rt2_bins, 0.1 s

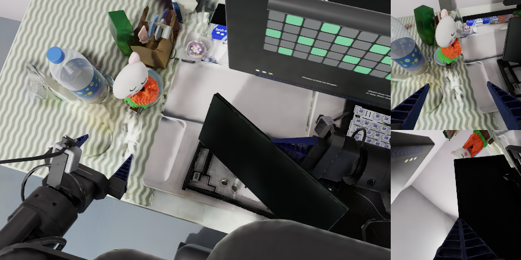R 300 4 160, 2 97 24, -62 19 -76, 2. L 208 326 141, 82 -12 -55, -15 -99 -2, 103. Camera 145 38 866, 19 16 -97, 27 -96 -11

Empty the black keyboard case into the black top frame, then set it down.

0 128 128 128 128 128 128 255 128 128 128 128 128 128 0
